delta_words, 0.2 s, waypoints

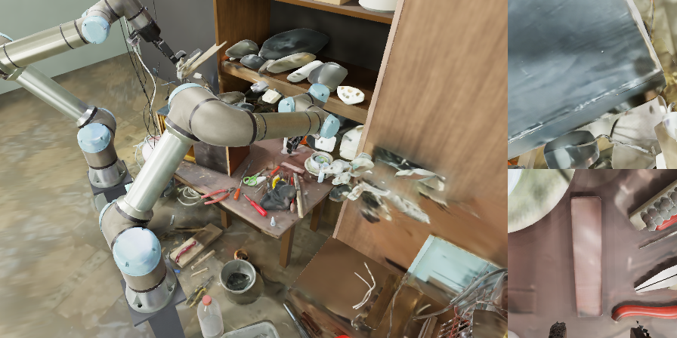R 175 834 1101, -22 96 16, -59 0 -80, 39. L -330 510 1274, 42 87 26, -54 1 84, 88. Camera 947, 1 65 76, 100 -1 0

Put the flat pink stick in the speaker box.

R right 12 down 14 near 7 ccw 3 close 1
